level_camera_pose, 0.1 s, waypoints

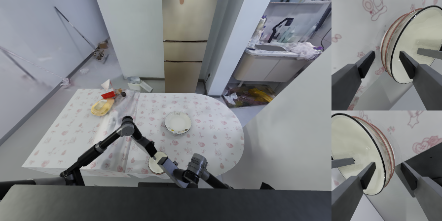R -10 714 142, -32 91 27, 69 42 -59, 44. L -92 710 214, 32 90 -28, 68 -43 -59, 42. Base. Camera 775, -1 78 63, 100 1 0
R497678285468591527569542441044 L477677303532590472568457441042 B500500500

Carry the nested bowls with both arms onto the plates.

R497678285469591527570541441039 L477678304531591473569458441038
